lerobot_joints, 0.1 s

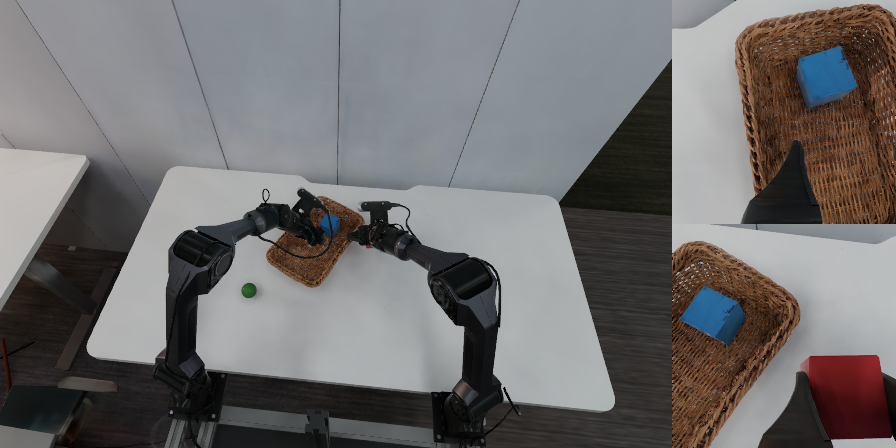R joints 33 115 -73 -46 27 63, 442 -100 126, 57 5 -82, 11 -99 2, 48. L joints -23 119 -77 -18 23 29, 448 86 116, 41 -31 -86, -59 -81 0, 71. Camera -174 -25 1059, 57 3 -82, 7 -100 1
{"right_j1.pos": 32.7, "right_j2.pos": 115.0, "right_j3.pos": -73.4, "right_j4.pos": -45.6, "right_j5.pos": 26.7, "right_j6.pos": 62.8, "right_grip.pos": 48, "left_j1.pos": -22.7, "left_j2.pos": 119.1, "left_j3.pos": -77.5, "left_j4.pos": -18.4, "left_j5.pos": 23.2, "left_j6.pos": 28.9, "left_grip.pos": 72}

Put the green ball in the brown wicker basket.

{"right_j1.pos": 35.4, "right_j2.pos": 116.5, "right_j3.pos": -74.0, "right_j4.pos": -38.8, "right_j5.pos": 22.5, "right_j6.pos": 49.9, "right_grip.pos": 4, "left_j1.pos": -18.9, "left_j2.pos": 114.5, "left_j3.pos": -69.0, "left_j4.pos": -24.0, "left_j5.pos": 24.3, "left_j6.pos": 42.0, "left_grip.pos": 73}
